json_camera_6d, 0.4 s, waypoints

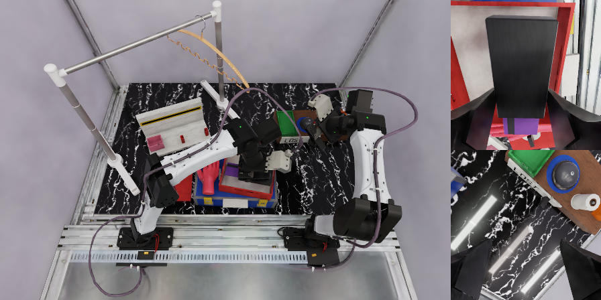R 340 -56 866, -26 -8 96, 73 -67 15, 84. L 85 75 843, 33 53 78, -19 85 -49, 58. Camera 947, 0 -50 -86
{"right": {"position": [0.340, -0.056, 0.866], "rotation": [-0.633, -0.738, -0.233, 0.728, -0.670, 0.145], "gripper": 0.084}, "left": {"position": [0.085, 0.075, 0.843], "rotation": [0.926, -0.013, -0.377, -0.189, 0.850, -0.492], "gripper": 0.058}}

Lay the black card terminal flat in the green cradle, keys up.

{"right": {"position": [0.265, -0.077, 0.831], "rotation": [-0.334, -0.811, -0.480, 0.663, -0.564, 0.492], "gripper": 0.085}, "left": {"position": [0.039, 0.046, 0.791], "rotation": [0.731, -0.327, -0.599, 0.047, 0.900, -0.433], "gripper": 0.045}}
